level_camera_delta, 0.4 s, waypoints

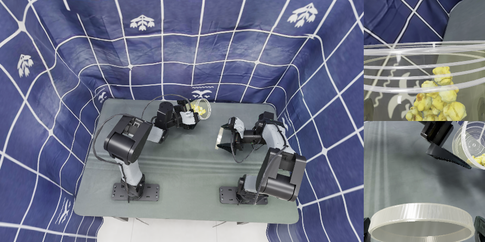R 186 809 402, -86 45 24, 29 3 96, 93. L 73 821 542, 80 23 55, 28 67 -69, 94. Camera 947, 1 86 51, 100 -1 0

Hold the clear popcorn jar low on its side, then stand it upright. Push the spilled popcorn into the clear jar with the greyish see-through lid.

R507509500503501504490 L491500507487498488490
